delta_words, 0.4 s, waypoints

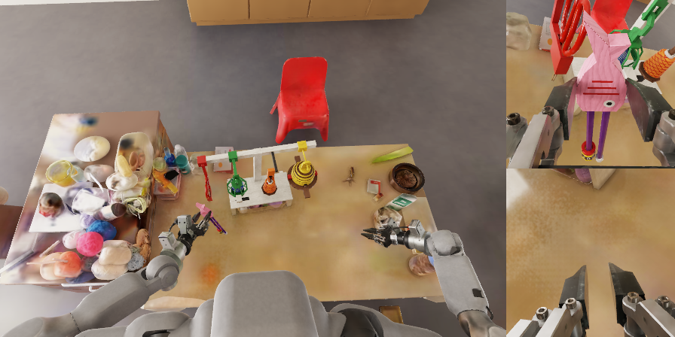R 449 1226 334, -63 71 33, 59 16 79, 21. L -196 1110 381, 30 49 82, 92 -36 -13, 42. Camera 1451, -1 89 46, 100 1 0

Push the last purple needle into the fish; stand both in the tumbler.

R right 1 down 2 near 1 tipaway 0 open 1 L left 63 up 12 away 11 tipaway 8 ccw 1 tipleft 10 close 42
